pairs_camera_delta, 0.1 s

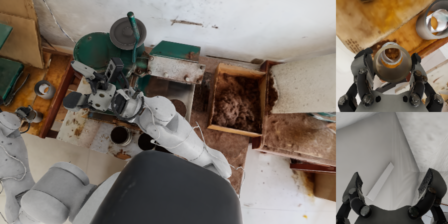R -246 -74 449, -87 -37 -34, -50 58 65, 119. L -708 5 909, -36 -21 91, 75 -64 15, 70. Camera 988, 0 -24 -97

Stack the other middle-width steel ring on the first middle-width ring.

R: position x=+0 y=+0 z=+0 grip=+1 | L: position x=-5 y=-1 z=+11 rotation rx=-0.4 ry=+0.0 rz=+0.0 grip=-18
